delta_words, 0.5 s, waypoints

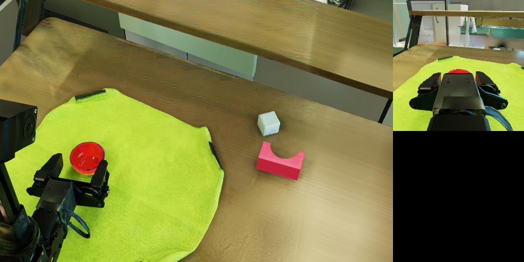R -153 602 375, 20 16 97, 98 -1 -20, 56. Camera 640, 0 81 58, 100 0 0

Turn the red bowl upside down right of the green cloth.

R right 6 down 15 away 19 cw 1 tipleft 1
